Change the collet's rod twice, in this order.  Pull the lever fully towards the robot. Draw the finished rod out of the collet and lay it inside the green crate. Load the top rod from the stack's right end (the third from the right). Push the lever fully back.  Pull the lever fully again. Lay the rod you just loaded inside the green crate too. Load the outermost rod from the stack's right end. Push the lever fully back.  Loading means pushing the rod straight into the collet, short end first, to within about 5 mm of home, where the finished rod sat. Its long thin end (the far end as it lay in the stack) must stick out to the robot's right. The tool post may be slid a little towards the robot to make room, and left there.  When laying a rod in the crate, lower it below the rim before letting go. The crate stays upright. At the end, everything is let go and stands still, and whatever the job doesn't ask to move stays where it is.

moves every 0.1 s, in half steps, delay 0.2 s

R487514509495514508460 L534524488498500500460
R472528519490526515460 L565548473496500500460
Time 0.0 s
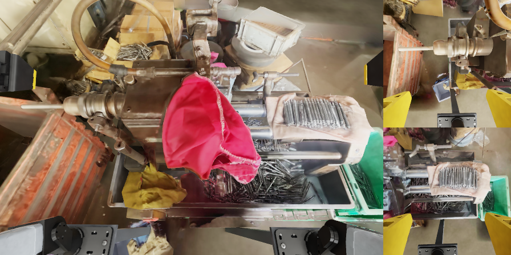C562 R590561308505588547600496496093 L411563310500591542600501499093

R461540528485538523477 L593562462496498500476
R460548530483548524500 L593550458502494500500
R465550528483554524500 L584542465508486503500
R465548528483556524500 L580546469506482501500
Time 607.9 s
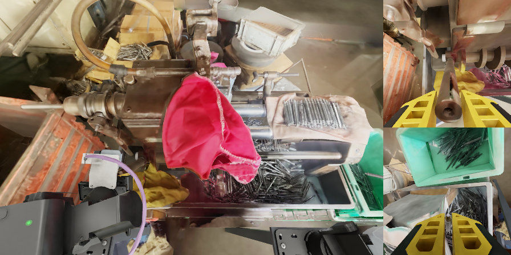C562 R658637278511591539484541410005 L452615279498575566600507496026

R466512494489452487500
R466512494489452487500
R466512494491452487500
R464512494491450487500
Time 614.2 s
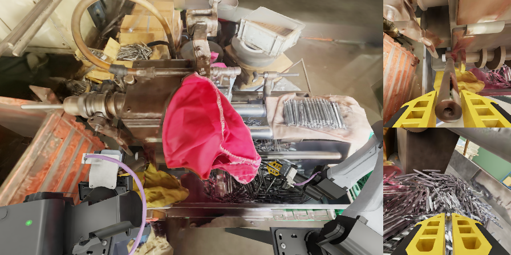C562 R575683304425521562550456575005 L452615279498575566600507496026

R460500494535484508500
R467500492529486507500
R471498491523488509500
R471500489521488508500
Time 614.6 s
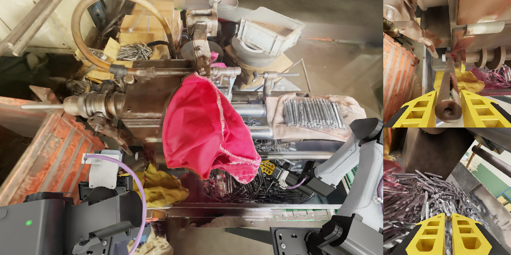C562 R571685307420514558540441570005 L452615279498575566600507496026

R471502487519488510500
R470504485517488510500
R472502481515490510500
R476498477511492513500
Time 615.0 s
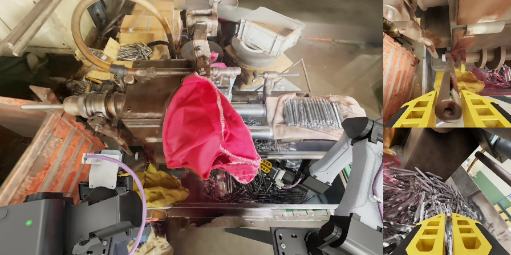C562 R569686309418513556534434566005 L452615279498575566600507496026

R481496476506494515500
R481496474504494517500
R481496472502494516500
R481496472502494518500
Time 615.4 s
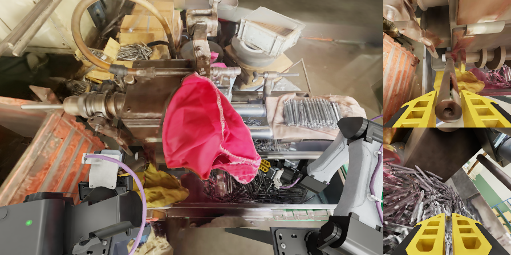C562 R569687310417513554531430564005 L452615279498575566600507496026

R481498472500496518500
R481498470500496518500
R479498470500496518500
R479498470500496518500
R479496470500496518500
R479496470500494518500
R479496470498494518500
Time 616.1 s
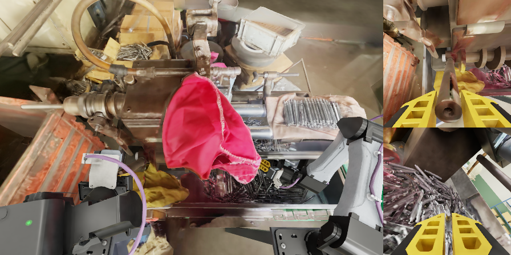C562 R569687310417512554531429563005 L452615279498575566600507496026

R479496470498494518500
R479496470498496518500
R479496470498496518500
R479496470498496518500
R479496470498496518500
R479496470498496518500
R479496470498496518500
R483496472498496516500
R488494481501496512500
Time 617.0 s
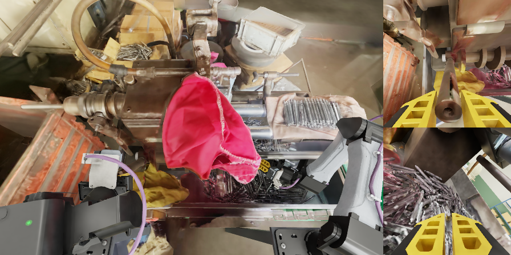C562 R568687309417511554532430564005 L452615279498575566600507496026

R493492489501498508500
R497494494501498506500
R497496494
R497496494
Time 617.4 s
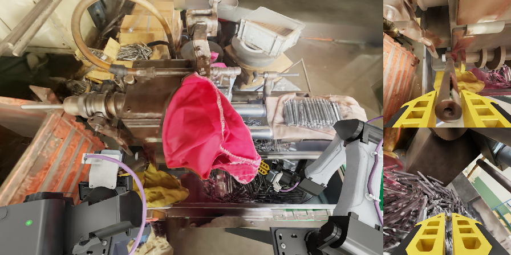C562 R566687307416508553534431564005 L452615279498575566600507496026

R497498494
R497498494
R497498494
R497498494
R497498494
R498498496
hold
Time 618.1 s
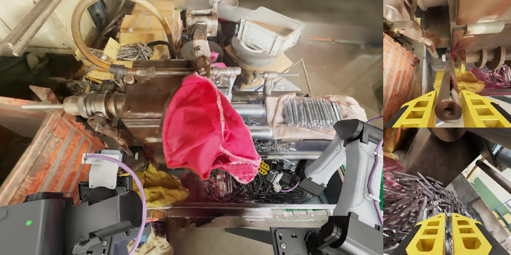C562 R566686307415507553535431564005 L452615279498575566600507496026

hold
hold
hold
R499504508500498498500
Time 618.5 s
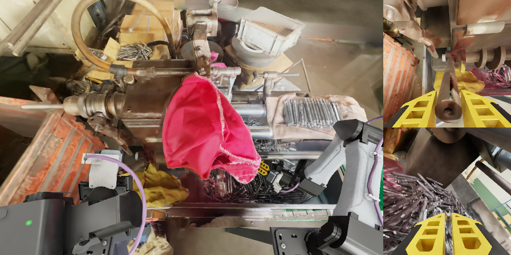C562 R566686307415506553535431564005 L452615279498575566600507496026

R500510518502496496500
R500510516
R500510520502496496500
R498510516500498496500
R498512520
R500512522501498494500
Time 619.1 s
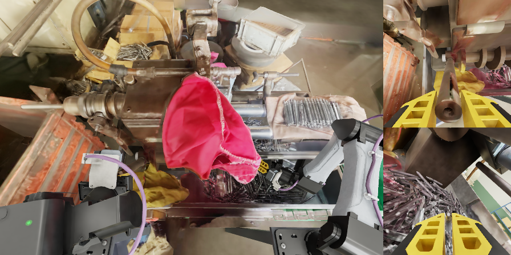C562 R566687309414506551532429562005 L452615279498575566600507496026

R503510527503498494500
R507508531505498492500
R507508529503500492500
R504506521501502494500
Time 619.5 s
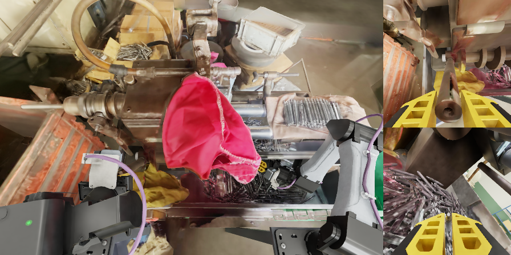C562 R565688311413506549530427562005 L452615279498575566600507496026

R504506515499502494500
R505506513499502494500
R505506511499502494500
R507506511499502494500
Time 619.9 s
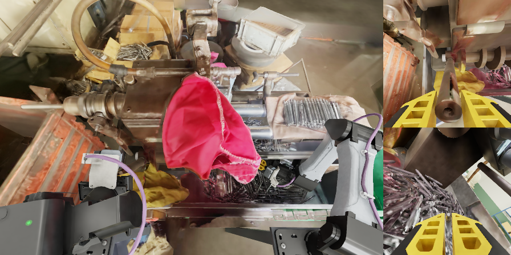C562 R565688312413505548530427561005 L452615279498575566600507496026

R507506513499502494500
R507506513499502494500
R506504515499504494500
R506504515499504494500
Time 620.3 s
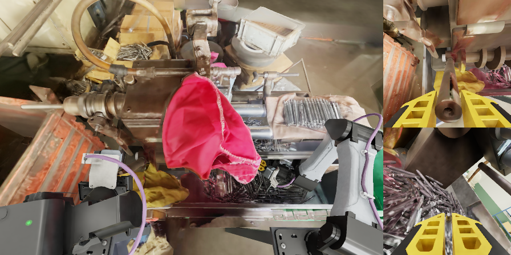C562 R565689312413505548530427562005 L452615279498575566600507496026

R506504515499502494500
R505506511499502494500
R505506509499502494500
R505506511499502494500
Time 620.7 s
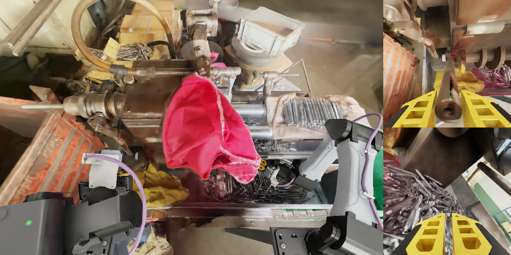C562 R565688312413505548530427562005 L452615279498575566600507496026

R507506513499502494500
R507504513499502494500
R507504513499502494500
R507504513501502494500
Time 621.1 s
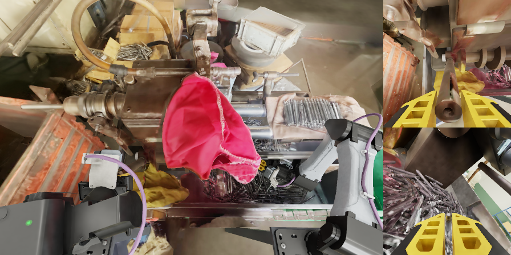C562 R565689312413505548530428562005 L452615279498575566600507496026

R506504515501504494500
R508504515501504494500
R506504515501502494500
R505504511499502494500
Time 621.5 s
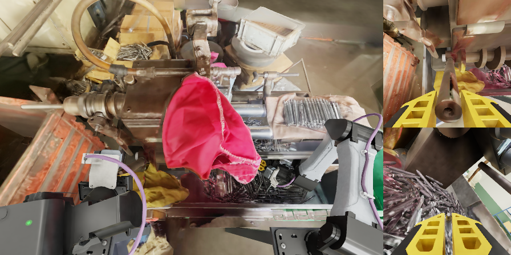C562 R565689312413505548530427562005 L452615279498575566600507496026

R505506511499502494500
R505504511499502494500
R507504513499502494500
R507504513499502494500
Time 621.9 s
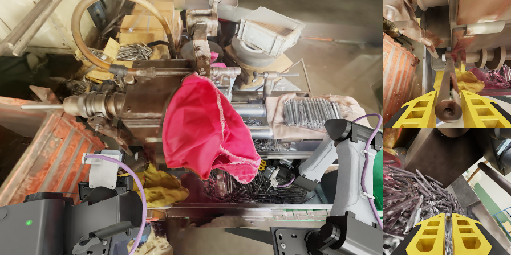C562 R565689312413505548530427562005 L452615279498575566600507496026

R507504513499502494500
R506504515501502494500
R508502515501502494500
R508502515501502492500
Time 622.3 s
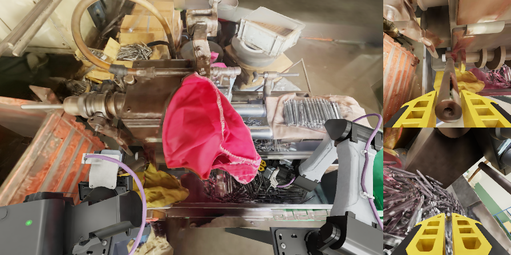C562 R565689312413505548530428562005 L452615279498575566600507496026

R508502515501502492500
R508502517501504494500
R510502519501504492500
R510502519501504492500
